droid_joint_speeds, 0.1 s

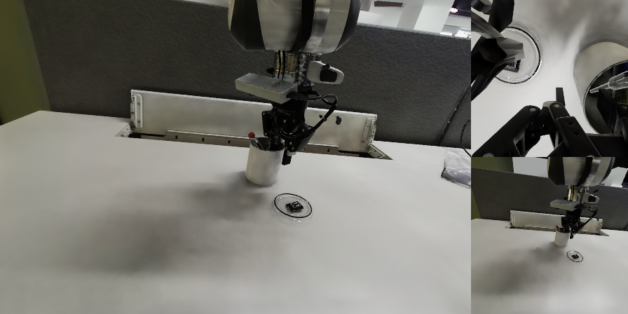R joints 27 40 -17 -116 20 151 55, 575 77 82, -1 -3 -100, 86 51 -2, 40. Camera 100 223 311, 89 -8 -45, -4 -99 11

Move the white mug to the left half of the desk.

[0.00, 0.00, 0.00, 0.00, -0.01, -0.01, 0.00, 0.59]
